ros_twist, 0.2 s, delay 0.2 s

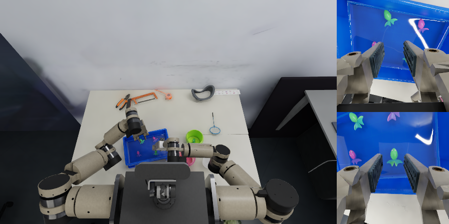R 336 61 102, 21 30 -93, 7 -95 -29, 30. L 382 156 155, -1 -4 -100, 43 -90 3, 28. Camera -91 -26 1241, 52 2 -85, 1 -100 -2

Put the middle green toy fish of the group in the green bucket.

right_twist: {linear: {x: 0.003, y: 0.012, z: -0.043}, angular: {x: 0.00, y: 0.00, z: 0.00}}
right_gripper: {position: 0.031}
left_twist: {linear: {x: 0.000, y: 0.000, z: 0.000}, angular: {x: 0.00, y: 0.00, z: 0.00}}
left_gripper: {position: 0.029}
